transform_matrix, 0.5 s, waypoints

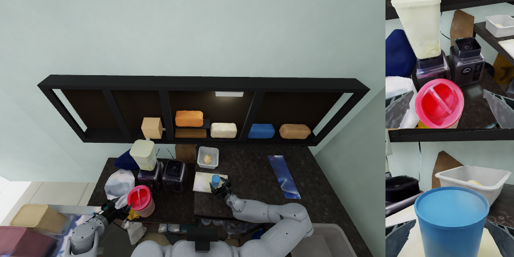R 464 -123 920, 84 47 -25, 49 -87 0, 82. L 256 414 1070, 78 -27 -56, -35 -94 -3, 83. Camera -43 34 2000, 68 1 -73, 1 -100 0
right matrix: 0.217 0.490 0.844 0.464 0.124 -0.872 0.474 -0.123 0.968 0.001 -0.250 0.920; gripper: 0.082
left matrix: 0.516 -0.348 0.782 0.256 -0.218 -0.937 -0.273 0.414 0.828 -0.030 -0.560 1.070; gripper: 0.083

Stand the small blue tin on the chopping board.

right matrix: 0.232 0.492 0.839 0.424 0.131 -0.870 0.474 -0.144 0.964 0.000 -0.267 0.940
